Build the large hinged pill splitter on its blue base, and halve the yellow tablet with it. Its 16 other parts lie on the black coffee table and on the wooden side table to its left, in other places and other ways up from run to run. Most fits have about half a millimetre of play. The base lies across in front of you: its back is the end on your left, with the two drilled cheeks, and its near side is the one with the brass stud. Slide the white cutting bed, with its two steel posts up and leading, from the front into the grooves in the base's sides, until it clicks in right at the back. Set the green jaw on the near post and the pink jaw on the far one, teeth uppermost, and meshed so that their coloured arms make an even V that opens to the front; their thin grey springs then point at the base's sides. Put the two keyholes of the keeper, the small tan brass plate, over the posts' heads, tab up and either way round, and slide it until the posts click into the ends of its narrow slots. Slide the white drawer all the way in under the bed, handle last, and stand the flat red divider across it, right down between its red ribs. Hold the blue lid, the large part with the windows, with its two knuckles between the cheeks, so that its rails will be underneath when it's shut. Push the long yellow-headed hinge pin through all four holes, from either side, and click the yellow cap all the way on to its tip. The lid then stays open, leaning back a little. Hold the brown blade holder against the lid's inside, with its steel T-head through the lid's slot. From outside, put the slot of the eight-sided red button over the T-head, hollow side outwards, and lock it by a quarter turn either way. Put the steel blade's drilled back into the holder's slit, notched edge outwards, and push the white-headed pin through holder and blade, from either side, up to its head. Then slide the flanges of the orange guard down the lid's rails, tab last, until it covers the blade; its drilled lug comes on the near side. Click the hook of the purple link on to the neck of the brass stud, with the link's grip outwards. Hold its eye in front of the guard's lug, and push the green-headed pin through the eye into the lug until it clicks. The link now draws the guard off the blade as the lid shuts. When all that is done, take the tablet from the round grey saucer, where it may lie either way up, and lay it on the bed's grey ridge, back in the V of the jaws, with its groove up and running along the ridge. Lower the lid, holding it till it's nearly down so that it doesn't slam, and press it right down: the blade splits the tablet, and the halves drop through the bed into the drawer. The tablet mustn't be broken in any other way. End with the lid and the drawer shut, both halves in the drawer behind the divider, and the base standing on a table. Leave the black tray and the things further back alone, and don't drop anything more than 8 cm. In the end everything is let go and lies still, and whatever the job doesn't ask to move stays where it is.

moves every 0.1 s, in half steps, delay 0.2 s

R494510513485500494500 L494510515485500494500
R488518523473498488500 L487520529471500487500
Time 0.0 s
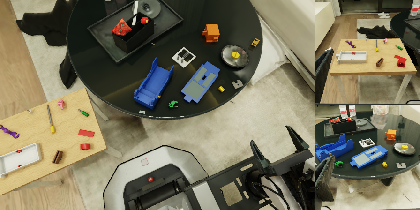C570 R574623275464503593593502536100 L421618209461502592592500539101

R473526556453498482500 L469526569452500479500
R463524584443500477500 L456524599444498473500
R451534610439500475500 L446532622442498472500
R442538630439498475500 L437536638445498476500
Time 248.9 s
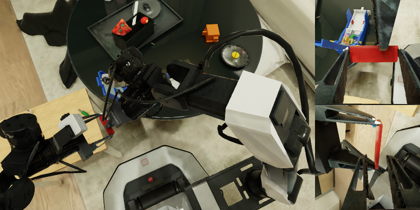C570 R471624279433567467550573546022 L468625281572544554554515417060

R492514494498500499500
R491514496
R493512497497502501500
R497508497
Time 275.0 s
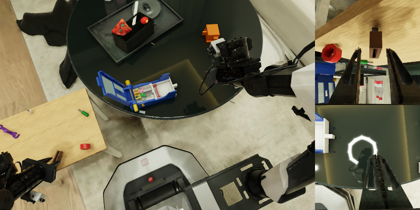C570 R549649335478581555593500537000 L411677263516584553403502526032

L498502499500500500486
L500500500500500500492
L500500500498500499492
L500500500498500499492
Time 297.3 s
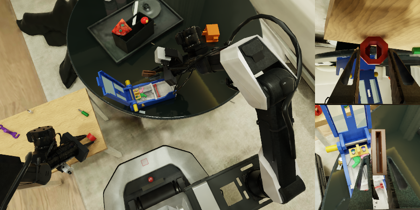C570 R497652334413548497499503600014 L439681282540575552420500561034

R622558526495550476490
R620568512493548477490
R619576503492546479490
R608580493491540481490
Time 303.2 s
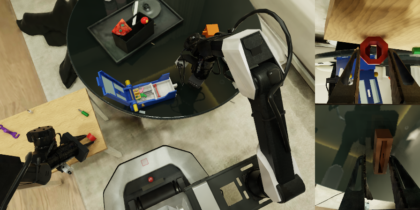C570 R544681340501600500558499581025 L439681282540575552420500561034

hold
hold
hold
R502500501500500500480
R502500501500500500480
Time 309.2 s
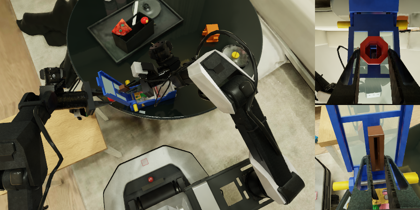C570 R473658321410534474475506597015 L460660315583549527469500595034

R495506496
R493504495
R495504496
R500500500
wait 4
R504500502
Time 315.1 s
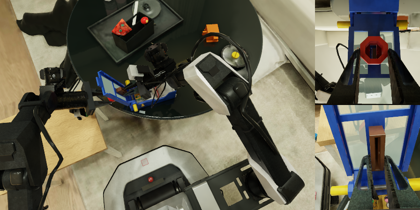C570 R471661320411536472473506596014 L460660315583549527469500595034

L508496508501502498490
L508498506
L505502502
L503502499
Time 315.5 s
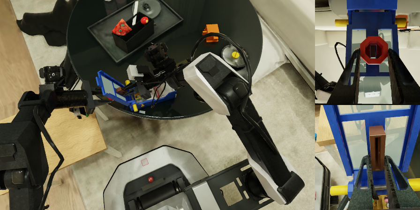C570 R470661320411536472473506596014 L460659316583548527469500595034

hold
L503500497
L503502497
hold
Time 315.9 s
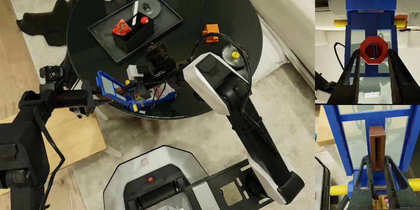C570 R470661320411536473473506596014 L460659317583548527469500595034

hold
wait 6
L503496503
L507490505503500499490
L508490506
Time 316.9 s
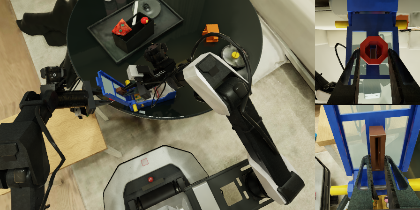C570 R470661320411536473473506596014 L461660316583548527469500595034

L508496501
L508496501
L507496503
L509494504
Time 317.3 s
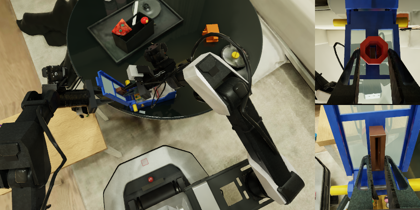C570 R470661320411536473473506596014 L462659317584547527469500595034

L510496502
L508498501
L509498500
L509498500
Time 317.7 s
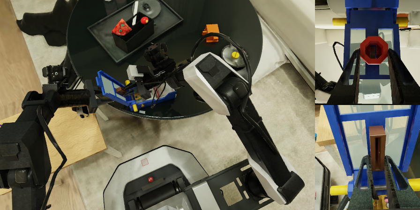C570 R470661320411536473473506596014 L462659317584547527469500595034

L508496501
L508496501
L509498500
L500500500
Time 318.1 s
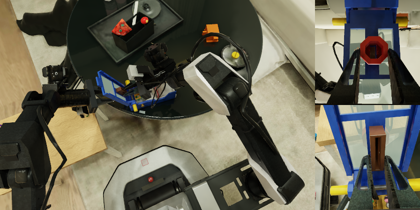C570 R470661320411536473473506596014 L462659317584548527469500595034

hold
hold
L494500499
L493500501
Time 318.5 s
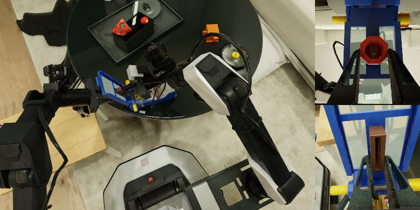C570 R470661320411536473473506596014 L464658317584548527469499595034

L493500501
L499500502498498499490
L505502502496498500490
L507496503
L507490505502498501490
L505492502
L503496503
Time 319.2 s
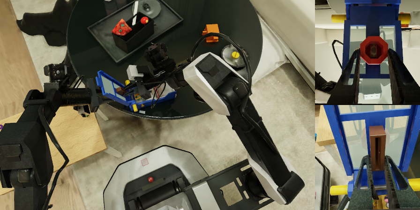C570 R470661320411536473473506596014 L464658318584547527469501595034

L504498502
L504498502
L504498502
L504496502
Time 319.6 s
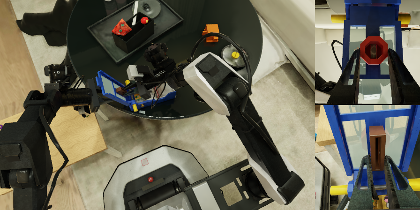C570 R470661320411536473473506596014 L464658318584547527468501595034

L504496502
L504498502
L504498502
L500500500
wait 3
L505500498504500502490
L510500498507500503490
L512498499509500504490
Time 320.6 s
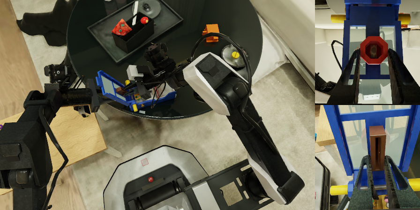C570 R470661320411536473473506596014 L464658318583548528468500595034

L510498498510500502490
L510498498512500503490
L510498498512500503490
L510498498510498502490
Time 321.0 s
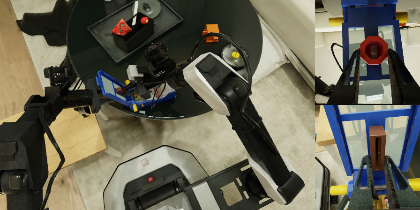C570 R470661320411536473473506596014 L464658318581548533467492594034

L511498496510498502490
L511498496512498503490
L512498497512498503490
L511498496512498503490
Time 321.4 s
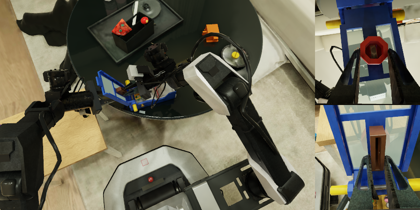C570 R470661320411536473473506596014 L464658318580547538465486592034

L511498496512498503490
L512500497512498503490
L512500497512498503490
L512500497512498503490
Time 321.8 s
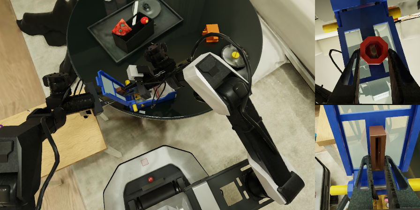C570 R470661320411536473473506596014 L464658318577546544462477590034

L511500496512498503490
L511500496512498503490
L512500497512498503490
L511500496514496504490
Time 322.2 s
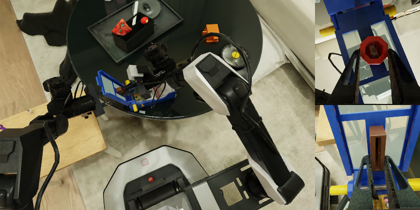C570 R470661320411536473473506596014 L464658318574544551460469586034

L511500496514496504490
L512500497514498504490
L512500497514498504490
L511500496515496505490
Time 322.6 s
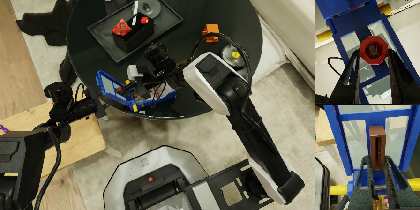C570 R470661320411536473473506596014 L464658318571541558458459581034

L511500496515496505490
L511502496514498504490
L511506496513498506490
L511506496515496506490
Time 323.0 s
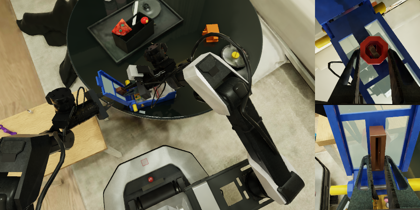C570 R470661320411536473473506596014 L464658317567537565456450574034

L511504496515496505490
L511504496515498505490
L511504496515498505490
L511506496515496505490
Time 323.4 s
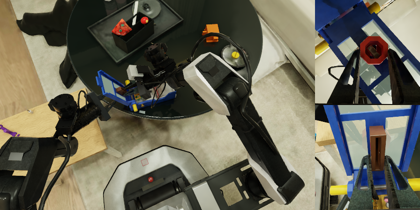C570 R470661320411536473473506596014 L464658318562532571455441566034

L511506496517496505490
L511504496510500502490
L511504496
L511504496
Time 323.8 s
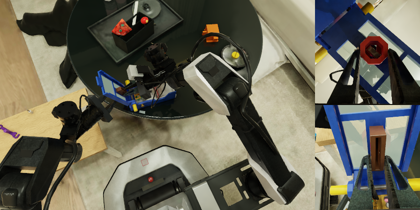C570 R470661320411536473473506596014 L464659318558526577454432557034

L511504496
L511504496
L511504496
L511504496
L510502498
L497502501500502500539
L485502504499498497539
L480504506498496499527
